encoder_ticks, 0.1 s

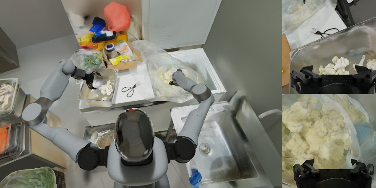R joints -155 -59 79 52 151 -29 33, 704 -396 -75, 36 -18 -92, -36 -93 4, 90. L joints 137 32 -98 -72 -35 -15 70, 595 260 187, 20 -53 -82, -86 31 -41, 101. Camera -195 -17 1185, 55 -2 -83, -7 -100 -2
279,1379,2948,2645,3762,1721,2429,90,3606,2417,933,1231,1652,1882,2848,101

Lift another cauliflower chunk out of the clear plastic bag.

237,1353,2956,2576,3750,1710,2397,89,3561,2425,906,1218,1622,1925,2867,102
